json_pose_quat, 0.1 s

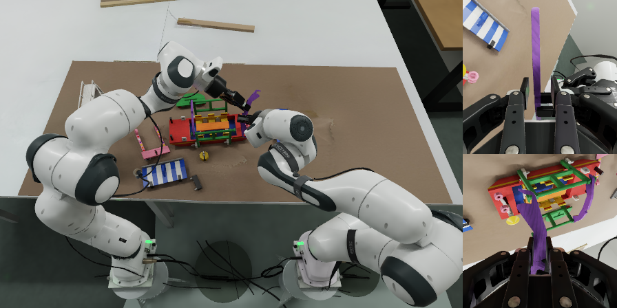R 398 -69 273, 58 38 -72, -11 91 39, 19. L 436 -69 294, -21 -79 -58, -59 -37 72, 30. Camera -189 -7 1126, 46 -1 -89, 0 -100 2
{"right": {"position": [0.398, -0.069, 0.273], "rotation": [0.309, 0.011, 0.928, 0.208], "gripper": 0.019}, "left": {"position": [0.436, -0.069, 0.294], "rotation": [0.455, 0.826, -0.328, 0.053], "gripper": 0.030}}

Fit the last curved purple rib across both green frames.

{"right": {"position": [0.398, -0.070, 0.273], "gripper": 0.000}, "left": {"position": [0.441, -0.074, 0.293], "rotation": [0.453, 0.828, -0.327, 0.048]}}
